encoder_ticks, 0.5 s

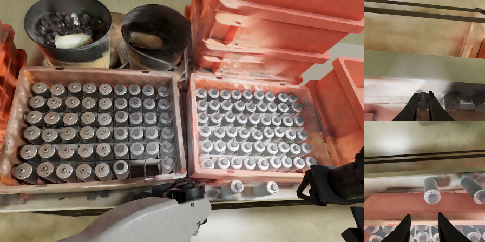R joints -58 -66 85 121 26 24 76, 397 -233 177, -7 1 -100, 16 99 0, 31. L joints 46 38 -88 -101 -58 -16 68, 446 50 13, 19 0 -98, 1 100 0, 13. Camera 392 141 602, 40 -24 -88, -14 -97 20
1384,1293,3017,3421,2348,2322,2914,31,2569,2475,1041,903,1384,1861,2825,13

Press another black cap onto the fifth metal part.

1384,1293,3017,3421,2348,2322,2914,32,2583,2494,1052,847,1411,1867,2867,7
